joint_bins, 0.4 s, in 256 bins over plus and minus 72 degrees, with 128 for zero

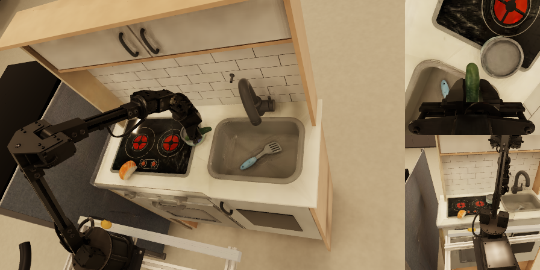R joints -21 29 10 4 49 36, 334 -118 147, 1 1 -100, 86 50 2, 17. Camera 24 -500 767, 39 46 -80, 25 -88 -40

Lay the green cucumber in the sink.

116 155 106 128 124 104 8
